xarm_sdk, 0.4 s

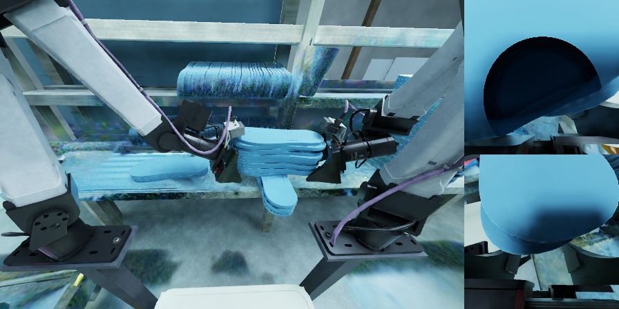R 196 -264 56, 25 87 -42, 95 -30 -4, 87. L 206 -33 46, 14 -87 -48, -98 -17 2, 87. Camera -157 -4 351, 83 -4 -56, -3 -100 2
right.set_servo_cartesian([196.0, -263.8, 56.3, -174.7, -65.0, 68.0])
right.set_gripper_position(850)
left.set_servo_cartesian([206.1, -32.8, 46.4, 177.5, -61.2, -77.8])
left.set_gripper_position(850)

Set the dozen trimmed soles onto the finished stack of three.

right.set_servo_cartesian([199.7, -262.3, 57.6, -177.9, -66.0, 70.8])
left.set_servo_cartesian([214.8, -40.8, 56.9, 178.7, -62.9, -77.4])
